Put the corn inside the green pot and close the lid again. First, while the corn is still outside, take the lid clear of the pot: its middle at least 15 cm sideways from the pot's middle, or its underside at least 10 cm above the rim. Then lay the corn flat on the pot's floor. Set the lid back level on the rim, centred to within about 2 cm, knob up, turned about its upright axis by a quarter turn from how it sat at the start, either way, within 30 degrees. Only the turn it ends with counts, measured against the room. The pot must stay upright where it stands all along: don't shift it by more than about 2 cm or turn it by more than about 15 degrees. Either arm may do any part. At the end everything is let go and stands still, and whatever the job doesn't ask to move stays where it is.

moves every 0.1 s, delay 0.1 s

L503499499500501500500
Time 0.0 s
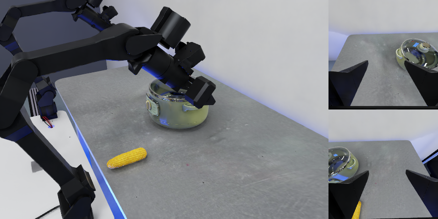C529 R524573397568565534546498411086 L455571528571562534544498410086

L512497497500505501500
L524496493500510503500
L536494488501515505500
L546495484501518505500
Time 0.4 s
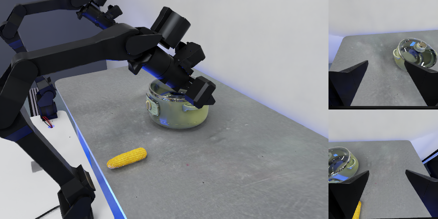C529 R524573397568565534546498411086 L464570526571565525533499406086

L553499478501521506500
L557502473501523506500
L558508468501525506500
L557513464500525505500
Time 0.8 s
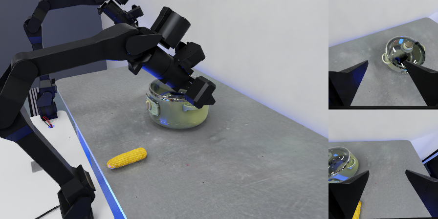C529 R524573397568565534546498411086 L486572515570571503502502400086

L553517462500524504500
L547520462500523503500
L540520463500521502500
L531519468500517502500
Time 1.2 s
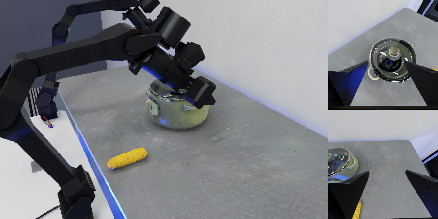C529 R524573397568565534546498411086 L505581500563575480470500405086

L522515475500512501500
L512510485500507501500
L505503494500503500500
hold
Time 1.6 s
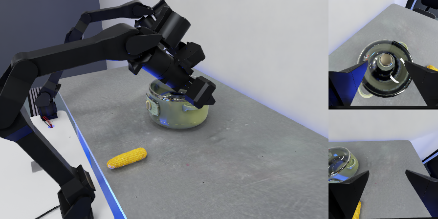C529 R524573397568565534546498411086 L510585493559576473459499409086

hold
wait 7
R498503503500500501500
R491511510501499504500
R482522520501499507500
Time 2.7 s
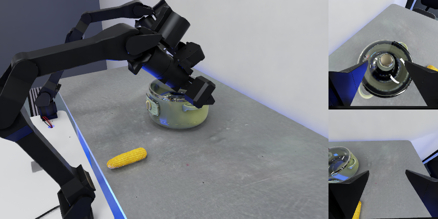C529 R523574398567566534546499411086 L511585493559576473459499409086

R471532527501499511500
R461540531500499513500
R452545531499498514500
R445549528497499514500
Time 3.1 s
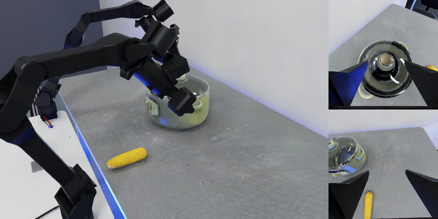C529 R510587409556575536548506412086 L511585493559576473459499409086

R440549522495499512500
R439549514493499510500
R440546506493499508500
R445541498493499505500
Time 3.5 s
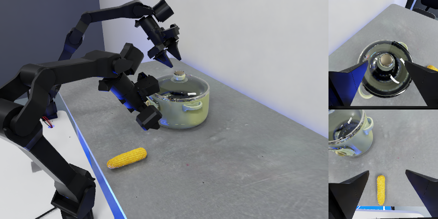C529 R483608417542586529548506413086 L511585493559576473459499409086

R451536493494499502500
R460530490495499500500
R469524489496500499500
R478518490
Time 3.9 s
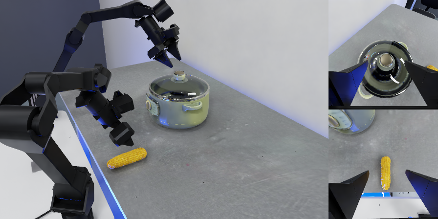C529 R466621414541588524550500413086 L511585493559576473459499409086

R488510494499500499500
R496504497
hold
hold
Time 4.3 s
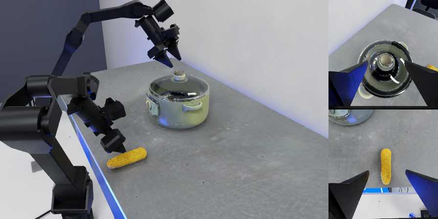C529 R463623412542588523550499413086 L511585493559576473459499409086

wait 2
R501505500500500500483 L502505499500502500489
R503512501499501500483 L504508498500504500489
R502513502499501500493 L504510498500504501500
R502513502500501500507 L504510497500504501500
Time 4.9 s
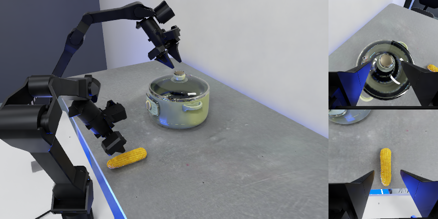C529 R464626412542588522548498413071 L512588492558576470456499410077

R502514501 L505509497500504500500
R502513501499501501500 L504509497501504500500
R502513502 L504510497500504500500
R501514501 L505510497500504500500
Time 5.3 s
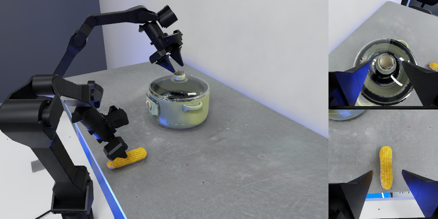C529 R465631413542588521547499412068 L513591491557576468452499412075

R501513501 L505509497500504500500
R501513500 L504509496500504500500
R500514500 L504510497500504500500
R500513500 L503510498500504500500
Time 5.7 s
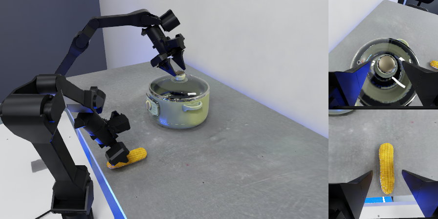C529 R466637413542588521547499412068 L515595490555576464446499416075

R500511500 L502508499
R500510500 L501507499
R499507500500500500460 L500504500500500500460
R499502501500500500460 L500501500500500500460
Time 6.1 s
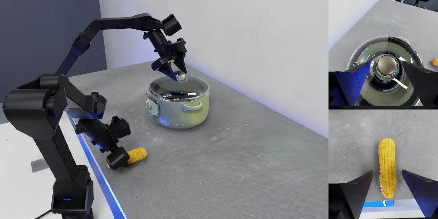C529 R466640413542588521547499412054 L515598490554576463444499417061

R500501500500500500460 L500499500500500500460
R500500500500500500466 L500500500500499501460
R500500499500500500468 L500499500500499500460
R500500500500500500469 L500500500500500500460
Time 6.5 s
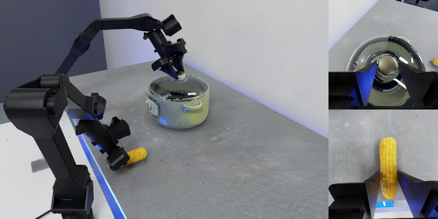C529 R465641413542588521547498412031 L516598490554576464445499417043

R500500500500500500469
R499494500 L500496499500499500490
R500488500 L500493500500497500490
R500488501 L500493500
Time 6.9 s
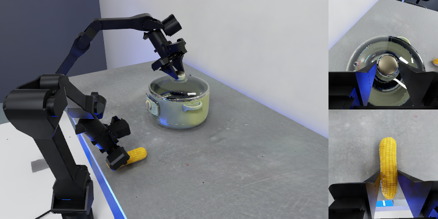C529 R465638413542589521547498412031 L516598490554577465446499416043

R500494500 L499489501500492500490
L499486500499488499490
L499488499499490499490
R500494500501499500490 L498489503500490499490
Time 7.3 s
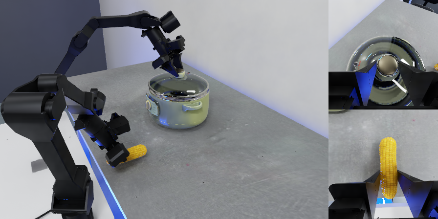C529 R465637413542589521547498412031 L515594489557577471456498410043

R500488500501498499490 L496488506500488500490
R500487500501497499490 L496488507499488499490
R500488500501495498490 L496488506499487499490
R500487500501493497490 L495488507500486499490
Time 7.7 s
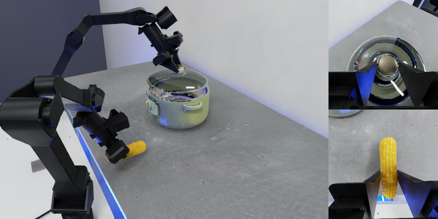C529 R465632413542588524551499414031 L514591492561577480471498404043

R500487501502493497490 L496489506500488499490
R500488500502492497490 L496489507500488499490
R501486500502492496490 L496488506500486500490
R501488500502493497490 L496489506499487500490
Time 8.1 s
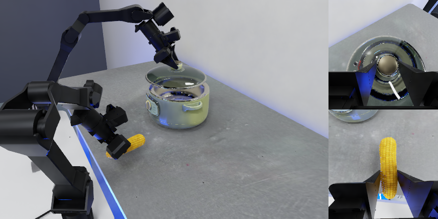C529 R465627414543585531560499420031 L512587494563577492489499401043

R501494500501497499490 L498492503500494499490
L499496501
L500498500
hold
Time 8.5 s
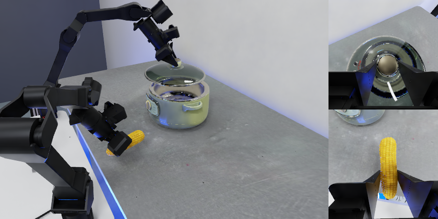C529 R466626414543584533563499422031 L511586495563577496495499400043

L500497500
L500497501
L500497500
hold
hold
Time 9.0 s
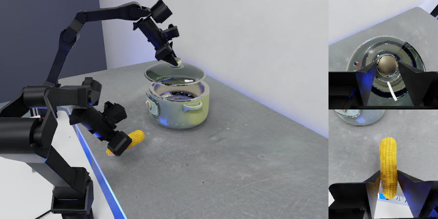C529 R466626414543584533563499422031 L512585495564577496495499400043

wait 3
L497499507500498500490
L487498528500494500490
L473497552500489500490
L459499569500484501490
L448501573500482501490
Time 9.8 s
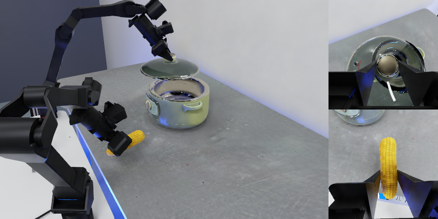C529 R466626414543584533563499422031 L502583513565576505509499400035

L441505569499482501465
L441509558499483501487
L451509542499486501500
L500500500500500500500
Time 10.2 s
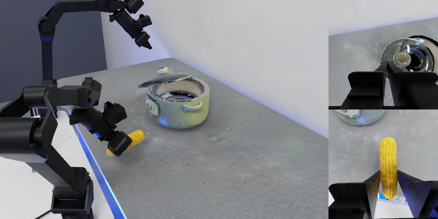C529 R466626414543584533563499422031 L480583537562576520532499405000

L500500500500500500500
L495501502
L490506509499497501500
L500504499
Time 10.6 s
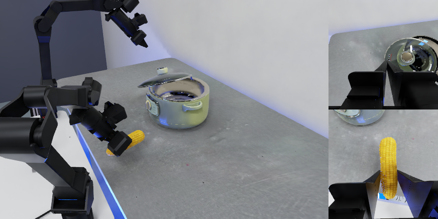C529 R466626414543584533563499422031 L480582537563575521532499405000

L500504500
L499504501
L500504499
L500504500
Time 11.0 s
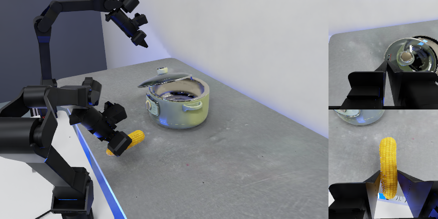C529 R466626414543584533563499422031 L480582537563575520532499405000

L500502500
hold
hold
L503504496498501499540
L507506491495502497540
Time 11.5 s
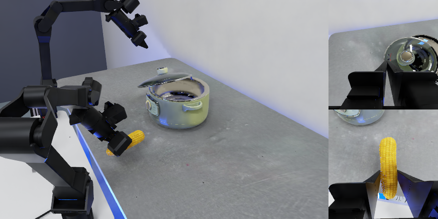C529 R466626414543584533563499422031 L480583536563575519531498405008

L507507491495502497540
L507506492495502496540
L508507491495503496538
L508506491495502496527
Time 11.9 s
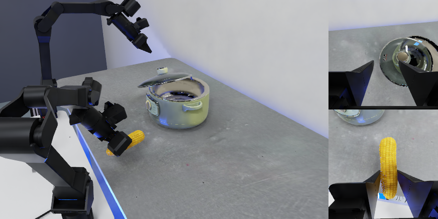C529 R466626414543584533563499422031 L483586533567573511528489405080

L507506491495502496505
L508507491495502496500
L507506491495502497500
L507504492496502497500
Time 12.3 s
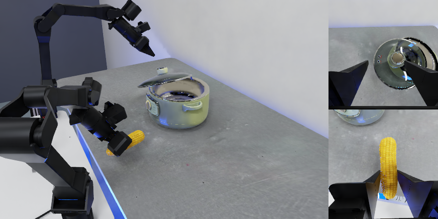C529 R466626414543584533563499422031 L486589529571570505525481405085

L506506493496502497500
L506505493496502497500
L505505494496502497500
L505504495497501497500
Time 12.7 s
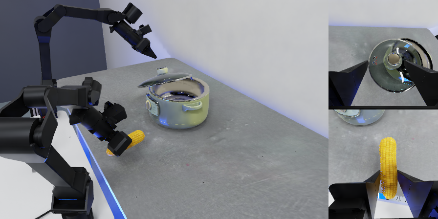C529 R466626414543584533563499422031 L488591526574568499522475406085

L504504495497501498500
L504502496498501498500
L503503496498501498500
L503503496498501498500
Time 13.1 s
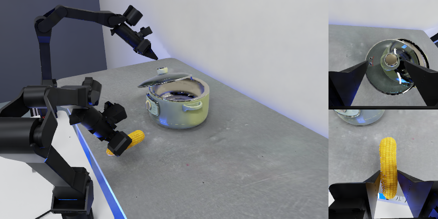C529 R466626414543584533563499422031 L490592525575566496520472406085

L503503496
L503501498498501499500
L502502498
L502502498498501499500
